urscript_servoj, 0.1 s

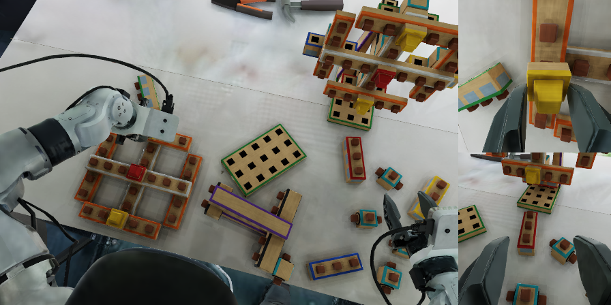R joints 27 -74 -17 -15 73 1 13, 296 -283 142, 91 28 -32, 29 -96 -1, 54. L joints -94 69 -98 7 -25 25 -50, 348 205 62, 25 -8 -96, -97 2 -26, 30. Camera 90 -33 687, 37 9 -92, 24 -97 0
servoj([0.4764, -1.2845, -0.2915, -0.2592, 1.2680, 0.0208, 0.2346]) # right
rq_move(87) # right
servoj([-1.6384, 1.1985, -1.7038, 0.1202, -0.4316, 0.4290, -0.8693]) # left
rq_move(161) # left

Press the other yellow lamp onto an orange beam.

rq_move(83) # right
servoj([-1.6260, 1.1805, -1.7063, 0.1331, -0.4302, 0.4291, -0.8560]) # left
rq_move(255) # left
